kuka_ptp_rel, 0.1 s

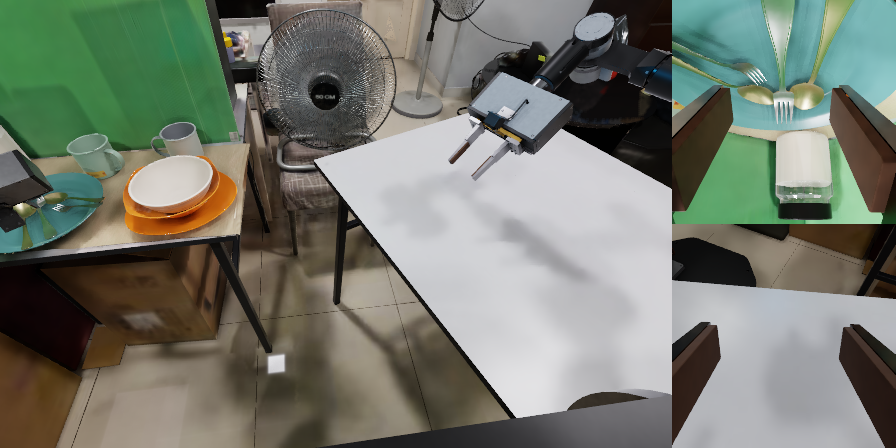R joints 4 54 -3 -62 143 90 -89, 582 -308 158, -32 69 -65, 90 43 0, 49. L joints -2 49 -17 -108 124 -112 -90, 604 504 116, 52 37 -77, -58 82 0, 41. Torso joints 406. Base. Head -7 48. Camera 134 -8 521, 67 -9 -74, -12 -99 0

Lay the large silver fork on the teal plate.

R: GRIP(50.2)
L: PTP_REL {A1 -0.57, A2 1.09, A3 -0.55, A4 -1.28, A5 -1.22, A6 -2.02, A7 -1.90}
L: GRIP(50.0)
